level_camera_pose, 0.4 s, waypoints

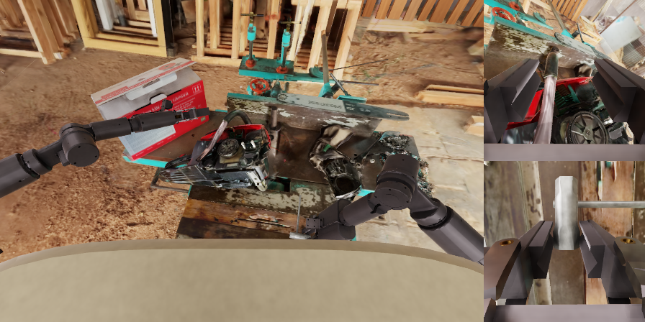R 201 717 200, -23 97 5, 21 0 98, 25. L -129 523 537, 77 32 55, 61 -62 -49, 49. Base. Head 0 56. Camera 796, 0 83 56, 100 0 0
R550679300477597505521500598025 L468631384577532555561438451049 B500500500 E500500

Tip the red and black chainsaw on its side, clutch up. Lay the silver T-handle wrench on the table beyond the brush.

R526683295477597504518500598018 L465629383577532556562438451050 E500499
